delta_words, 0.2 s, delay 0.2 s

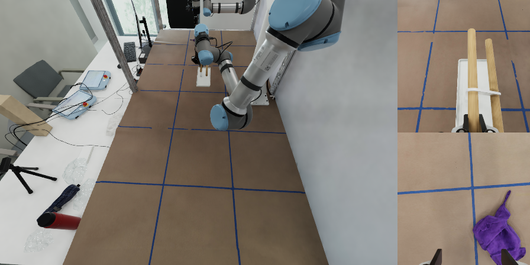R -25 725 1849, 2 100 -8, 12 7 99, 88. L 15 653 1035, 3 91 42, 100 0 -6, 17. Camera 917, -1 82 57, 100 1 0

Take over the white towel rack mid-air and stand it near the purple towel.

R left 68 up 23 near 156 ccw 23 tipleft 4 L right 0 close 16
